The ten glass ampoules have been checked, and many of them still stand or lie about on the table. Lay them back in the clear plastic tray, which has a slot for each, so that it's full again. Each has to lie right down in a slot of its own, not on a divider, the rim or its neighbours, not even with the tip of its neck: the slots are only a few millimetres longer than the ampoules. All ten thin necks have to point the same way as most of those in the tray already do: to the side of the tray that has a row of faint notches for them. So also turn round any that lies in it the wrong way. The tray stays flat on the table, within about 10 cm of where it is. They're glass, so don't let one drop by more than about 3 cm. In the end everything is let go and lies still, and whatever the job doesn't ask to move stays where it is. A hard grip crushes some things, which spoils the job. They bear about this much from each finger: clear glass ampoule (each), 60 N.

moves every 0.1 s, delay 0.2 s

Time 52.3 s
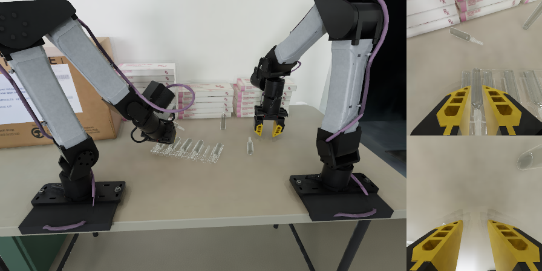C528 R556595433499600503600501491038 L471591423519570569596500474017

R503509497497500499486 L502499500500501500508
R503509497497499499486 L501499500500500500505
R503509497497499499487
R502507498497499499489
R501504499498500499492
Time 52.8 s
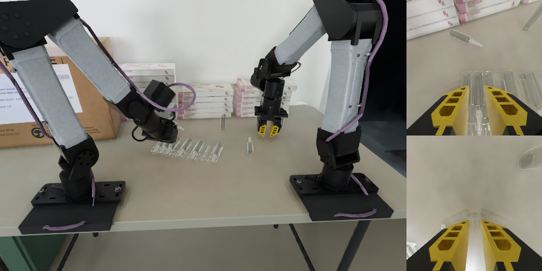C528 R556596433500600501600501491013 L472591423519570569596500473025

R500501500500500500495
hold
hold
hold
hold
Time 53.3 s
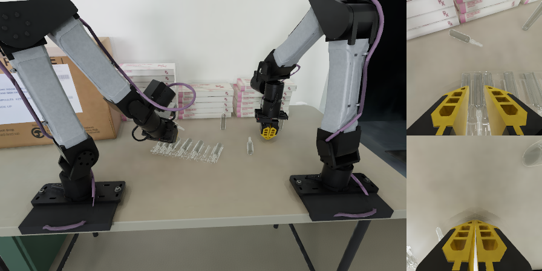C528 R557597432500600500600500492000 L472591423519570569596500473025

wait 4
R500494500 L499496500
R500489500 L499492500
R500477500 L500484500
R500466500 L501476501
R489468491500500500520 L491475509500493499500
R479475480500501500520 L479478516497486500500
R479486475498501499513 L477487514496485502500
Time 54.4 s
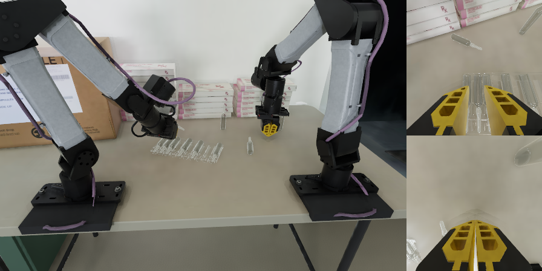C528 R556591433500600501600501492007 L472585424520569570596499473025

R477491471498503499521 L472489517496483502507
R481495470497506499521 L473491516496485502507
R482495471498506499511 L472491519496485501505
R484494475498506499500 L477493516497487501500
R487496480499506499500 L481497512497489502500
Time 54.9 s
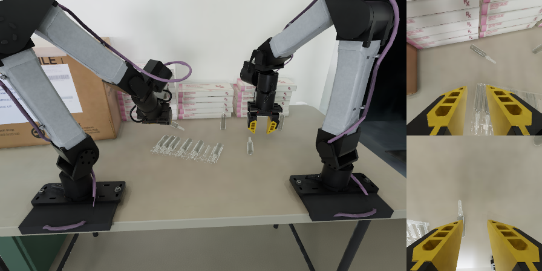C528 R546588423500600501600500494040 L463578432505571570600499494032

R490498483499506499500 L483500509497490502500
R492499485499506499500 L485500508497490501500
R494499488499505499500 L487500508498491501500
R494498491499505500500 L489500507498492501500
R494498491499504500500 L489500507498493501500
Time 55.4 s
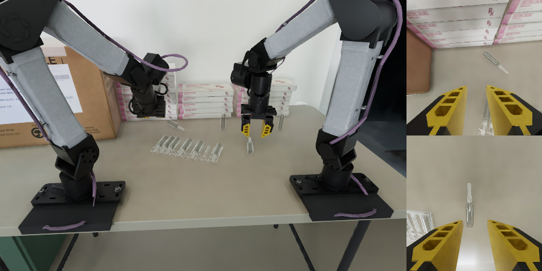C528 R542587417500600500600500491040 L458577437497573568600499506032

R494498491500503500500 L489499507499493500500
R493498490 L489499507499493500500
R495498492 L492500505499495501500
R497498495 L494500503499496501500
R499498497 L496500501
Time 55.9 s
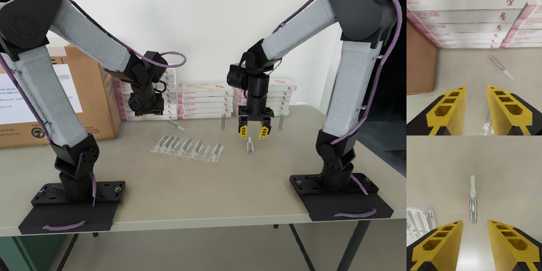C528 R539588415500600500599500490040 L455577439492574567599499512032

R499498498 L496500501
R499497498 L496500501
R499497498 L497500502
R499498498 L497500501
L498500501
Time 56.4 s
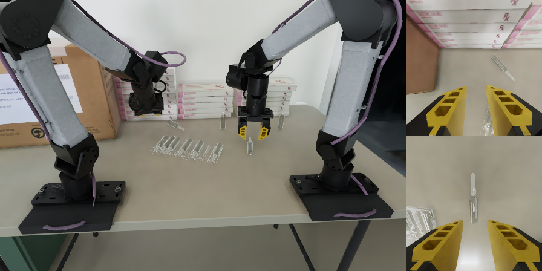C528 R539587414500600500599500488040 L454577439491575566599500514032

hold
hold
hold
hold
R502504503499501499500
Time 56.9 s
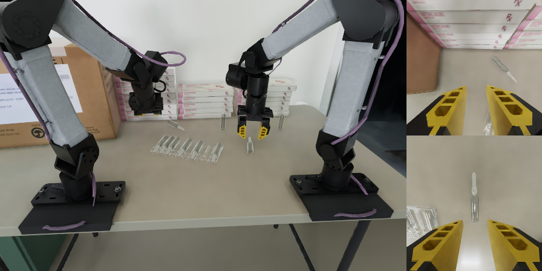C528 R539587414500600501599500487040 L454577439490575566599500515032

R503508507
R503513510
R502517512
R501516511
R500515510
R499514509
R499515508
R500513507
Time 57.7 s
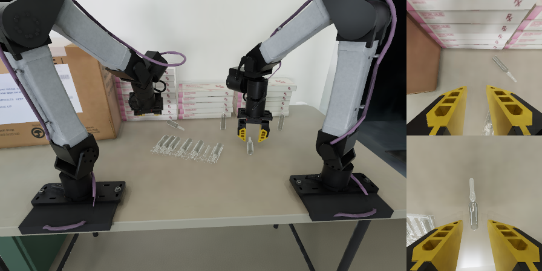C528 R539591416500600500599500485040 L454577439490575566599500515032

R500513506
R500513506
R500513505
R500512505
R500511505
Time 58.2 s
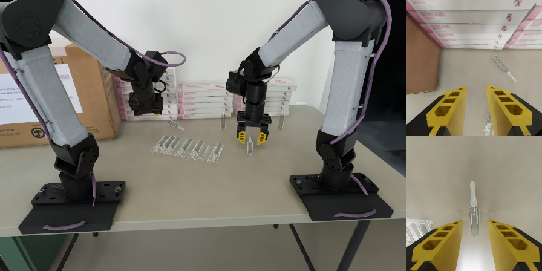C528 R539594417500600500599500486040 L454577439490575566599500515032

R501510505
R501509504
R501508504500499500493
R501507504500499500493
R501507504
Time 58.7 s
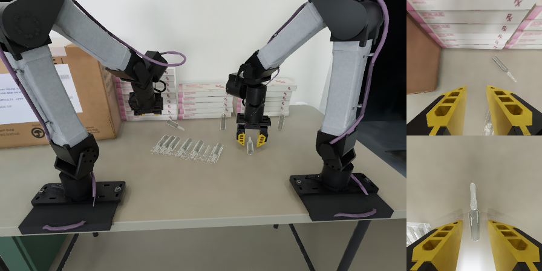C528 R539595417500600500599500486037 L454577439490575566599500515032

R501506504
R501505503
R500503502
R500501501500500500493
R500501500500500500493
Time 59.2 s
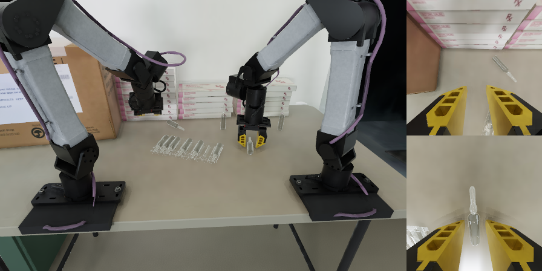C528 R539597418500600500599500486034 L454577439490575566599500515032

R500500500500500500486
R500500500499500500486
R501500499499500500487
R500500499499500500489
R500500499499500499493
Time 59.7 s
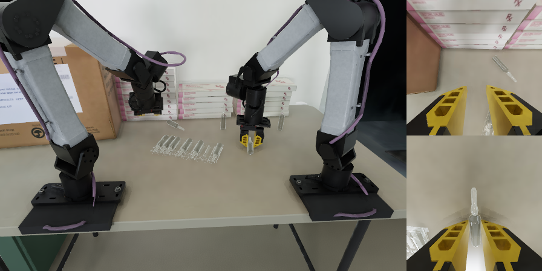C528 R539597418500600500599500487017 L454577439490575566599500515032

R500500499500500499494
R500500499500500499493
hold
hold
hold
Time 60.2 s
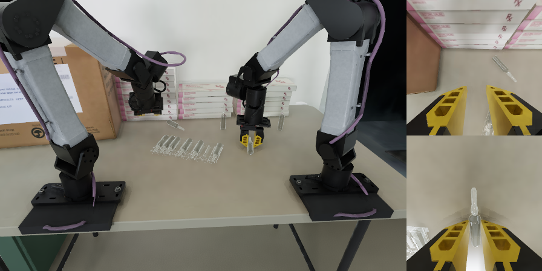C528 R539597418500600500599500487017 L454577439490575566599500515032

R501497500
R501494500
R501488500
R500481501
R494476500501492501490
R489472499502484502490
R484474497502477502490
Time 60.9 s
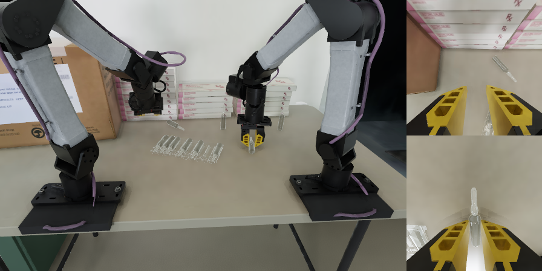C528 R540595418502600498599498487017 L454577439490575566599500515032

R481476497502473503490
R486481499502459503490
R492486500502445503490
R496490500502434502490
R496491501502427502490
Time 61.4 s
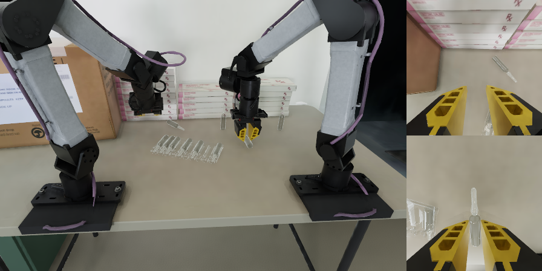C528 R535590417502600498597498525017 L454577439490575566599500515032

R495491502502424503490
R496491503502422503490
R495491503502421503490
R495491502501421503490
R495491502501421504490
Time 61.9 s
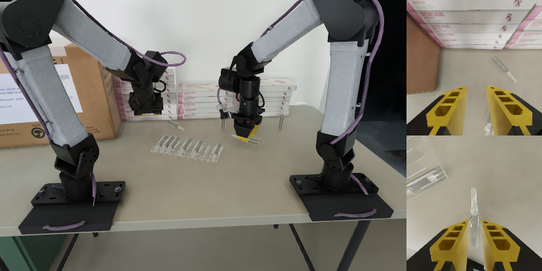C528 R536590416503600498543500590017 L454577439490575566599500515032

R494491502501420504490
R494491501501420504490
R494491501501420504490
R483487496499435507490
R471483491496449510490
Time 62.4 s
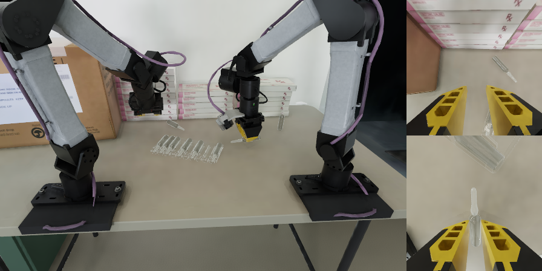C528 R536590417503600499453503588017 L454577439490575566599500515032

R458482488493462511490
R451486485491470511490
R459493484490478509490
R464495482489481507490
R468494482489484506490
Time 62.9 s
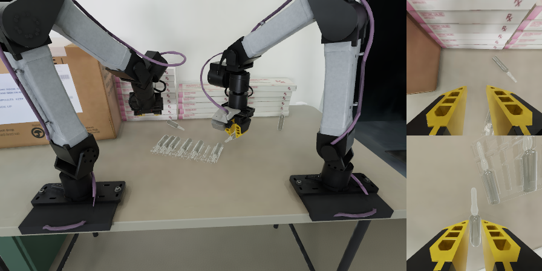C528 R524586416497600495418500557017 L454577439490575566599500515032

R469493484490486506490
R473493483491488506490
R483494486492492505490
R486495487493492504490
R487496488493492504490
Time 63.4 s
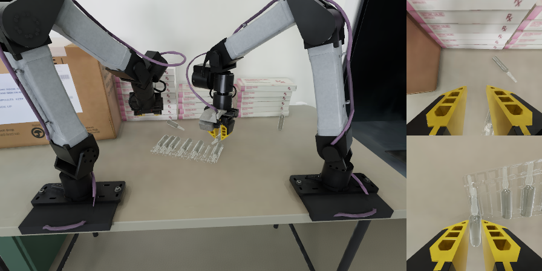C528 R512587412494599486409500540017 L454577439490575566599500515032

R485496488493491504490
R486496487492491504490
R487495488493492504490
R488495488493493504490
R488495488493493504490
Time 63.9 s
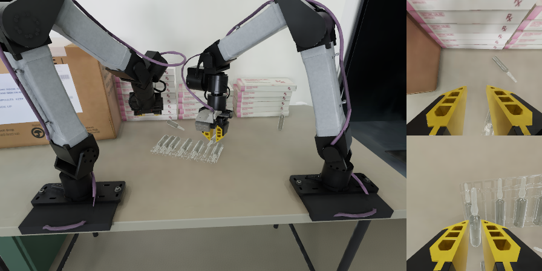C528 R508587410494598481405501533017 L454577439490575566599500515032

R490495489493494503490
R493495490494496503490
R496494490495497503490
R497493491496498503490
R497493491496498502490
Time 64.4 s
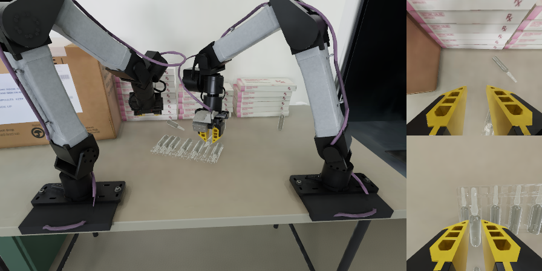C528 R506588410494597478404501528017 L454577439490575566599500515032

R497493491496498502490
R497494492497499502490
R498495495
R499496498
R499496500
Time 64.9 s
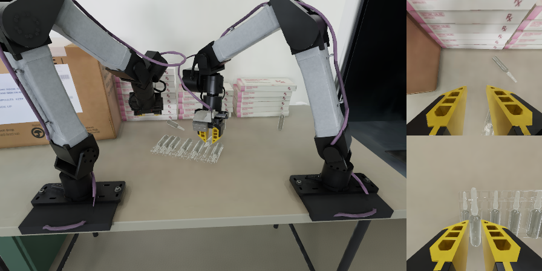C528 R505587407494596474403501526017 L454577439490575566599500515032

R500497501
R500497501
R499497502
R499497501
R499497501
R499497501
R500498501
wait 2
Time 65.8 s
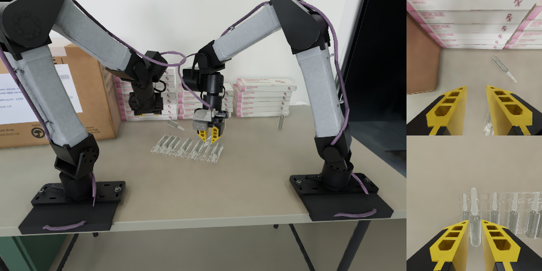C528 R505586407493596474403500526017 L454577439490575566599500515032

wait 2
R500506501
R500510501502501499490
R499514501
R500518501503501499490
R501518502502502498490
R502518503502502498490
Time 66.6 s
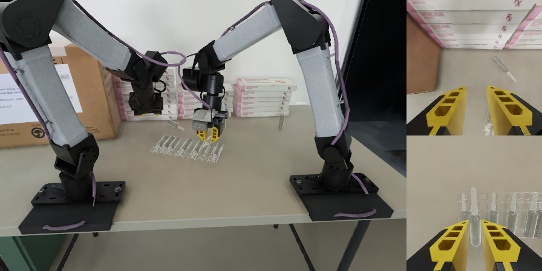C528 R504588407492596475403498526017 L454577439490575566599500515032

R502515505502502498490
R504516505501502498490
R505514507500502497490
R506513508500502497490
R507513510500502497490
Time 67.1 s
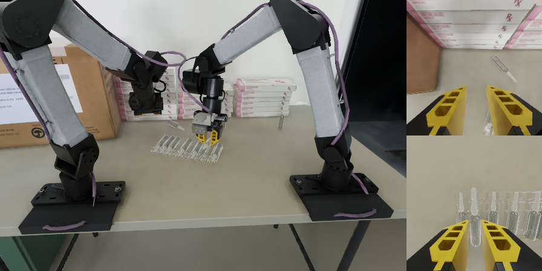C528 R504589408491597477403497526017 L454577439490575566599500515032

R507513512500501497490
R506513510500501497490
R504513507500500497490
R503513505500500497490
R503513505500500497490
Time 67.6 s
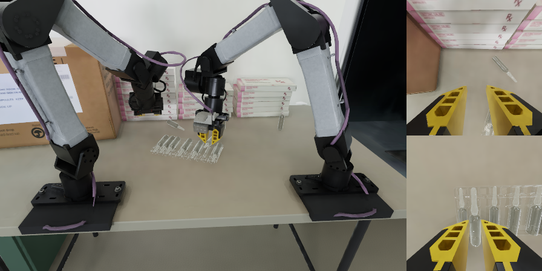C528 R505589410490597477404497528017 L454577439490575566599500515032

R503513505499500497490
R502511505
R501506504500500499514
R499501503501500500508
R499499502501500501505
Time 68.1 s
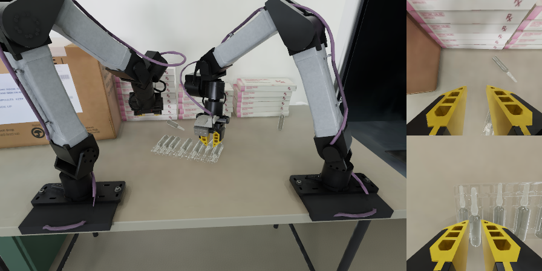C528 R506593410493597476404500528019 L454577439490575566599500515032

hold
hold
hold
hold
R501495499
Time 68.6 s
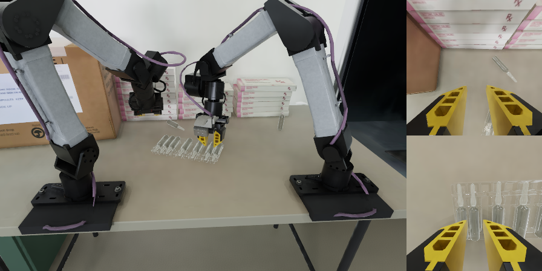C528 R506592411493597477404499528025 L454577439490575566599500515032

R500491499
R501483499
R501476498
R509470501496507501504
R517465503493514502500
R525461506490520504507
R527459505488522505505
R528459502487523506506
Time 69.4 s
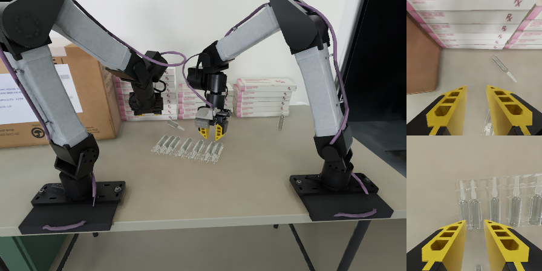C528 R509585415489596475407499537030 L454577439490575566599500515032

R530461500486523506500
R521471495488516505500
R522473494489516506505
R525474495488516506505
R522477494489514506500
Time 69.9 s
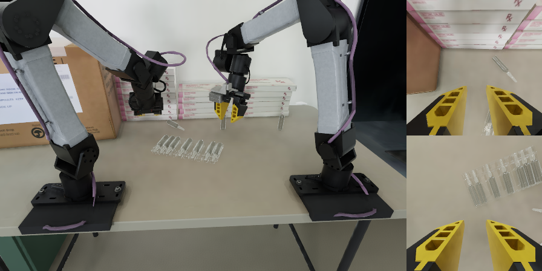C528 R520574422475592471420497559038 L454577439490575566599500515032

R527476498489516506500 L503499501500497500500
R528477498489516507500 L507498503500494500500
R524480496490513507500 L507498503500494500500
R527480499491514508500 L507499503500492501505
R528480500491514509500 L505500502500490501505
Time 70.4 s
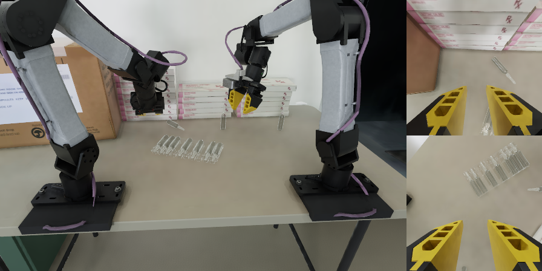C528 R532567427463588470435498576040 L456576441489575566598499518032

R524482498492512509500 L504501502500490502500
R527483501492513510500 L504502502500489502500
R527484503493513511500 L504503503500488502500
R523484503494512511500 L504503502499489503500
R525487507495513511500 L506504503499488503500
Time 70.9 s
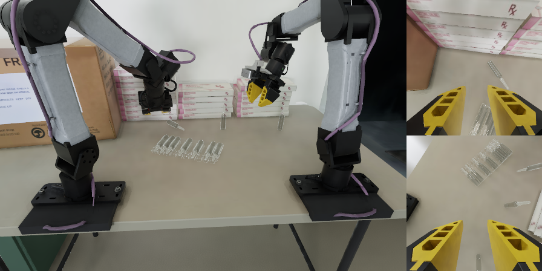C528 R545564433450583473451499587040 L460577443484575564596498527037

R524489509495513512500 L506504503500488503500
R520491508495512511500 L505505502500489503500
R523496511494513512500 L504506502500489503500
R523500513494514513500 L505506503499488503500
R519500511494512512500 L505505503499489503500
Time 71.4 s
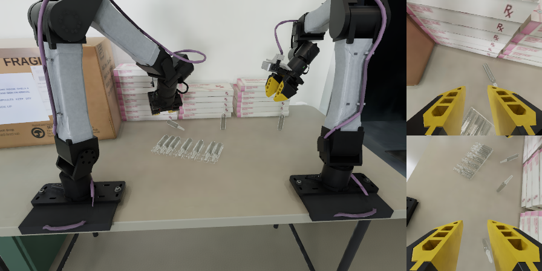C528 R558562439439577483469497595040 L465578447477575562592497538037

R520503513495514512500 L506506503499489504500
R520505514497515513500 L505508502499488504500
R515504512497513512500 L503507501499490505500
R518510515499515513500 L503508501499489505500
R518516516499517514500 L503507501499488505500
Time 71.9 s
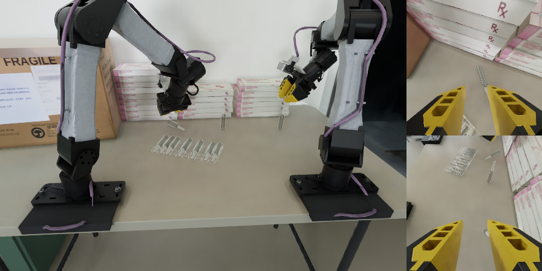C528 R569565444429570491487499599040 L470580451471575559588496548037

R511514512499513512500 L501506500499490505500
R510518510499514512500 L500507499499490505500
R506519508500514512500 L498507497498490506500
R506520507500515512500 L499507498498490506500
R504514506499512510500 L497506495498493506500
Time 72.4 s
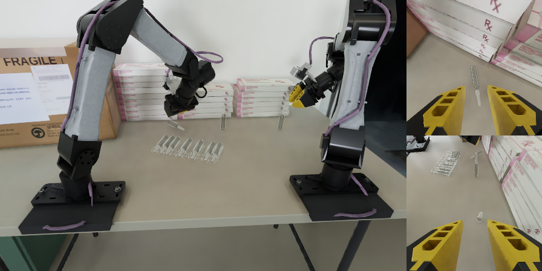C528 R578572449422562506506497600040 L475582455465576555581495559037

R501512506500510509500 L494505492498494507500
R497510504500509509500 L493504493498495507500
R497512501499509509500 L494504495498495507500
R498511501498509508500 L494504494498496506500
R499509502499508508500 L494504493498496507500
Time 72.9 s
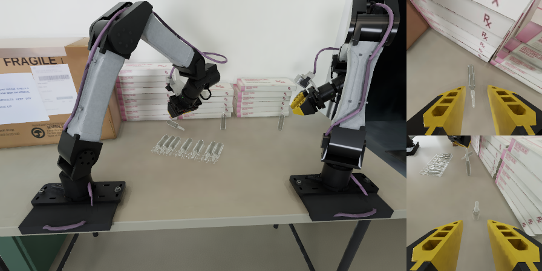C528 R580578450419557516517497598040 L477584456461576552576494565037

R498508501499507508500 L494504493498497507500
R497508501498507508500 L495504494498497507500
R497509500498507508500 L494504494498497507500
R496506500498506507500 L493503493498498507500
R496503500498505507500 L493502493498499507500
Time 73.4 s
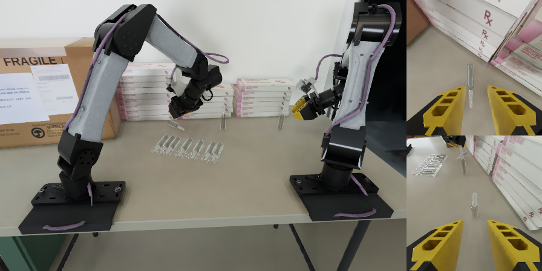C528 R582582451419554522524496597040 L477585456459576551573494568037

R496501500498504506500 L493502493498499507500
R495500499497503506500 L493502493498500507500
R494500498497503506500 L494502494499500506500
R494499498497503506500 L495501496499500504500
R495500498497502505500 L496501497
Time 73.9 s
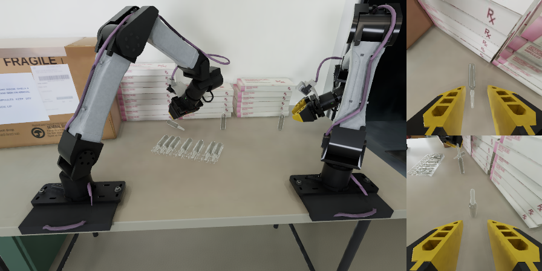C528 R582583451419553524526495596040 L476585455456575550573498568037

R497499499498501504500 L497502498
L498502499
L499502499
L499502499
L499502499
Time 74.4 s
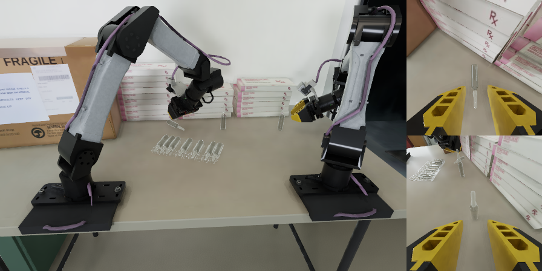C528 R581583451417549525528499596040 L476585455454574549573499568037

L499502499
L500502499
hold
hold
hold
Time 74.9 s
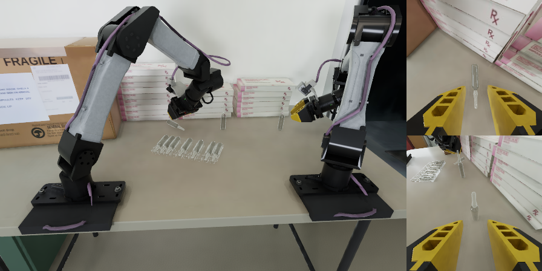C528 R580583450416549525528500596040 L475585455454574549573500568037

hold
L496505503
L492509506500499500500
L491513508
L491514511
